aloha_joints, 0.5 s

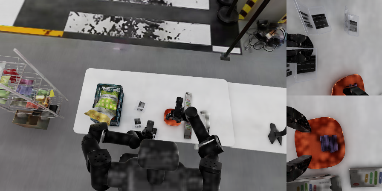R joints -33 -23 37 -70 -111 54 -75, 410 -167 48, 0 -1 -100, -20 -98 1, 62. L joints -47 30 -106 -103 92 -3 69, 322 27 40, 51 -6 -86, -18 -98 -4, 2. Camera 36 59 1457, 37 2 -93, 8 -100 1
[-0.828, 0.532, -1.845, -1.799, 1.607, -0.049, 1.196, 0.02, -0.570, -0.399, 0.651, -1.220, -1.929, 0.944, -1.304, 0.64]

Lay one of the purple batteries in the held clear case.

[-1.059, 0.464, -1.848, -1.704, 1.694, 0.249, 1.204, 0.00, -0.579, -0.409, 0.675, -1.222, -1.949, 0.925, -1.295, 0.64]
